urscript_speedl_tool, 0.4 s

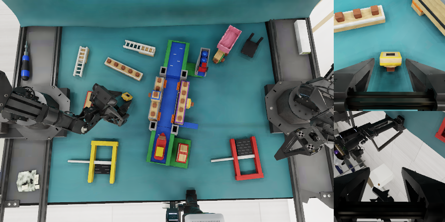R 291 539 3, -67 60 -44, 64 77 7, 49. L -164 774 210, 51 61 60, 76 0 -65, 48. Camera 800, 0 98 21, 100 0 0

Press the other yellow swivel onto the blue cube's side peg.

speedl(in_tool([0.000, 0.000, 0.000, 0.00, 0.00, 0.00]), a=5) # right
rq_move(60) # right
speedl(in_tool([0.000, 0.000, 0.000, 0.01, 0.00, 0.01]), a=5) # left
rq_move(194) # left
